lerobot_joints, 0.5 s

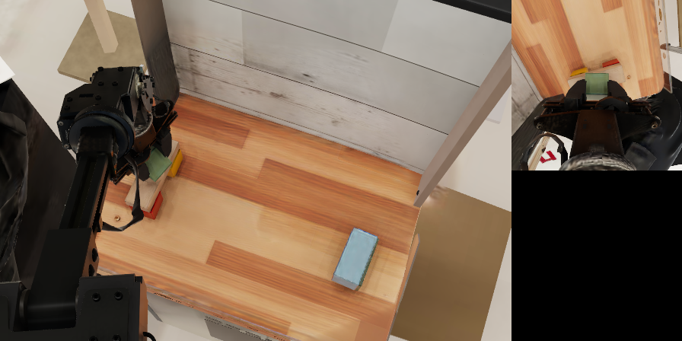R joints 23 11 19 0 59 -50, 292 112 98, 0 -2 -100, -95 31 -1, 28. Camera 69 -92 782, 34 12 -93, 34 -94 0
{"j1.pos": 23.5, "j2.pos": 11.1, "j3.pos": 19.4, "j4.pos": 0.4, "j5.pos": 59.2, "j6.pos": -50.5, "grip.pos": 51}

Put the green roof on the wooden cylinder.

{"j1.pos": 23.5, "j2.pos": 12.5, "j3.pos": 19.3, "j4.pos": 0.9, "j5.pos": 57.9, "j6.pos": -50.5, "grip.pos": 0}
